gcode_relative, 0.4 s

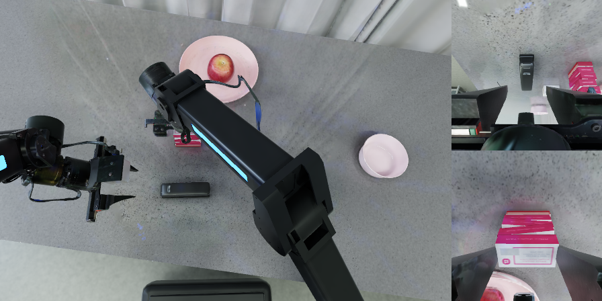R 426 64 77, 21 0 -98, -2 100 0, 65. L 285 178 102, 2 -70 -72, 100 3 0, 56. Camera 150 7 715, 33 -6 -94, 0 -100 6

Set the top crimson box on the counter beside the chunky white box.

T1 G91 G1 X-0.1 Y-0.2 Z15.6 A0.0 B0.0 C0.0 S62.3
T2 G91 G1 X0.0 Y0.0 Z0.0 A0.0 B0.0 C0.0 S56.3
